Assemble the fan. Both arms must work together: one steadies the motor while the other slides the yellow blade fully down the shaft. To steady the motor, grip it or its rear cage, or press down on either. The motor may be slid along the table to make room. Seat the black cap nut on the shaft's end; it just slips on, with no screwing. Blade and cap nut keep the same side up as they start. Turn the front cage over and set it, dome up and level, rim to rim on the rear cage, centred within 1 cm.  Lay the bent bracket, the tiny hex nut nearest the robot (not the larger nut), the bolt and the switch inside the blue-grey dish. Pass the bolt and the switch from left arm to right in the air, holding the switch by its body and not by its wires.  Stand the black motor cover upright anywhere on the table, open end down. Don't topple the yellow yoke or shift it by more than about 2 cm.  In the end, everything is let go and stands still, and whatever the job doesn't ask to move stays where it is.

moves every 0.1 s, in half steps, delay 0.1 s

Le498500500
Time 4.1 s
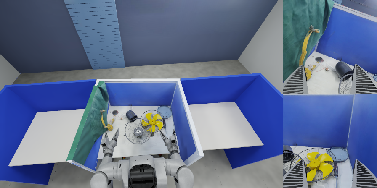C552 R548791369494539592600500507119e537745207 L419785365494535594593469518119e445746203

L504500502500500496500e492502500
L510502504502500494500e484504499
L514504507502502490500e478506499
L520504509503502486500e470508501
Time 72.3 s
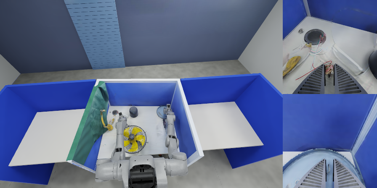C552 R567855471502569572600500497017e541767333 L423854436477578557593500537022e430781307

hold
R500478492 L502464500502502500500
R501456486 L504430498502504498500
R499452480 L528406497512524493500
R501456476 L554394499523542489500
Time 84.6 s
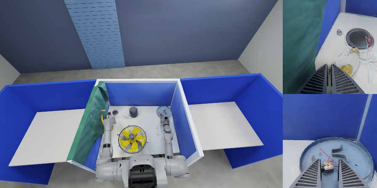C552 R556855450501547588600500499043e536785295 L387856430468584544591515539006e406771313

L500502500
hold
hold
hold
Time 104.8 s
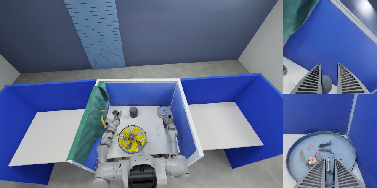C552 R566855446501558581600500499019e544786296 L431786417519521596578438498039e410781251

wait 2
R499468488
R497436476
R472436467502492502500
R446452463504484502500
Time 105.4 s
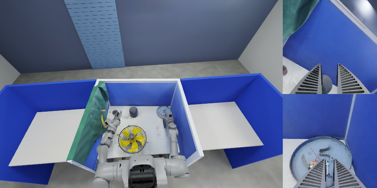C552 R566846444501557582600499499019e544787293 L431786417519521596578438498039e410781251

R418464462506476502508
R400468463508470504508
R396470463510470504509
R396468465512470505506
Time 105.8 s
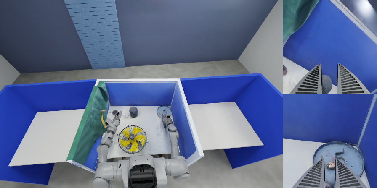C552 R552837438488553584599500515027e547788284 L431786417519521596578438498039e410781251

R394466465510470504508
R396466465510470504505
R396464465510468504507
R396466463510468504505
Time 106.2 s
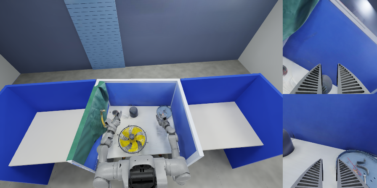C552 R533830432470546584594500534036e550788277 L431786417519521596578438498039e410781251

R433478477506482502500
R471494487502494502500
R486500493
R488502495
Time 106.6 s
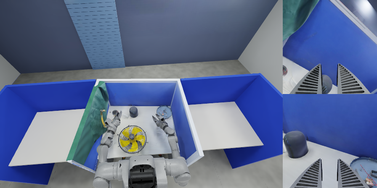C552 R524826429461542582590499543039e552788274 L431786417519521596578438498039e410781251

R488500495
R488502495
R490502496
R492500498
R496500498
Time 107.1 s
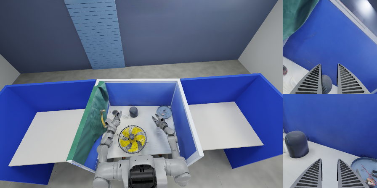C552 R523826429461542582590500544039e552788274 L431786417519521596578438498039e410781251

hold
hold
hold
hold
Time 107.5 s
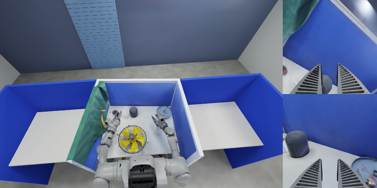C552 R523827428460542582590500544039e552788274 L431786417519521596578438498039e410781251

hold
hold
hold
hold
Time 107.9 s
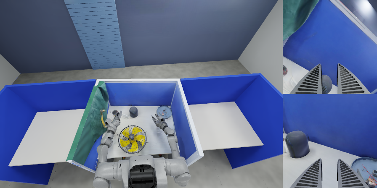C552 R522826428460542582590500544039e552788274 L431786417519521596578438498039e410781251

hold
hold
hold
hold
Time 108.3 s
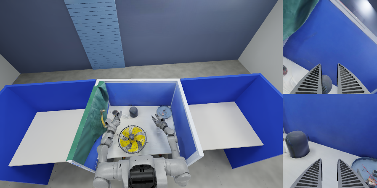C552 R522826428460542582590500544039e552788274 L431786417519521596578438498039e410781251

done
